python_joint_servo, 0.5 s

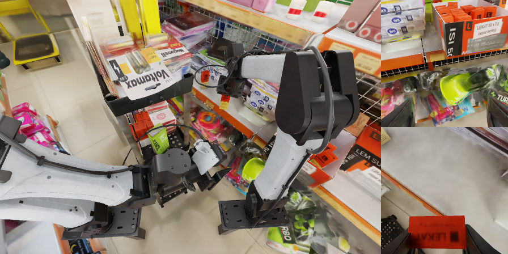R joints 5 104 76 -30 9 21, 458 -212 107, 55 -10 -83, -29 -95 -8, 40. L joints -76 76 18 43 -11 -1, 120 -120 132, 41 -87 -25, -91 -42 -3, 65. Camera -83 -7 546, 62 -6 -78, -5 -100 3
right.servo_j([0.093, 1.810, 1.328, -0.517, 0.152, 0.373])
right.gripper.move(0.040)
left.servo_j([-1.326, 1.333, 0.316, 0.757, -0.190, -0.023])
left.gripper.move(0.065)

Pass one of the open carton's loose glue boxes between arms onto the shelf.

right.servo_j([0.095, 2.106, 1.715, -0.572, 0.408, 0.588])
right.gripper.move(0.035)
left.servo_j([-1.325, 1.338, 0.312, 0.765, -0.202, -0.046])
left.gripper.move(0.066)
